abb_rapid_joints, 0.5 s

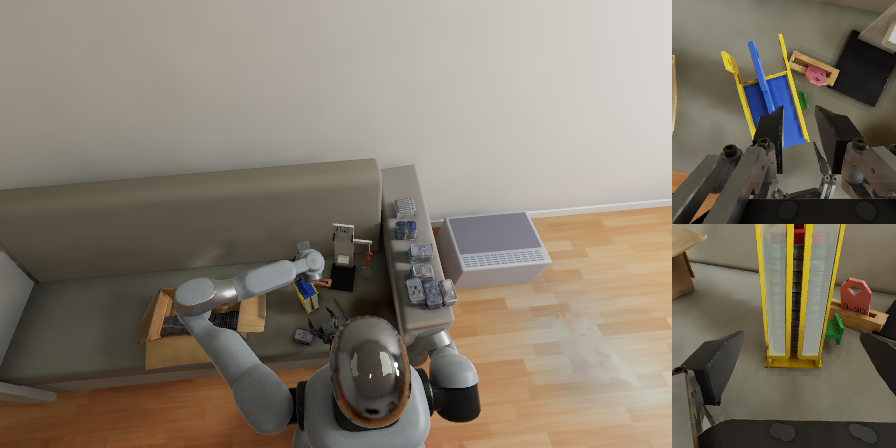R joints -33 77 -76 71 41 29 57, 418 123 77, 88 41 -22, 42 -91 1, 88. L joints -29 -53 76 -104 -151 8 -72, 506 137 271, 32 7 -95, 19 -98 -1, 27. Camera -102 50 1534, 56 -3 -83, -9 -100 -3
T_ROB_R: MoveAbsJ [-33.2,76.7,-76.0,70.9,40.7,28.5,56.9], vmax, fine, tool0;
T_ROB_R: g_MoveTo 88.1;
T_ROB_L: MoveAbsJ [-29.0,-52.6,76.5,-103.8,-151.5,8.2,-71.7], vmax, fine, tool0;
T_ROB_L: g_MoveTo 26.9;

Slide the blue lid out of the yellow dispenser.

T_ROB_R: MoveAbsJ [-35.1,76.2,-73.1,70.9,38.9,27.4,55.3], vmax, fine, tool0;
T_ROB_R: g_MoveTo 87.9;
T_ROB_L: MoveAbsJ [-25.9,-52.7,76.9,-107.9,-151.3,-10.4,-77.9], vmax, fine, tool0;
T_ROB_L: g_MoveTo 25.6;
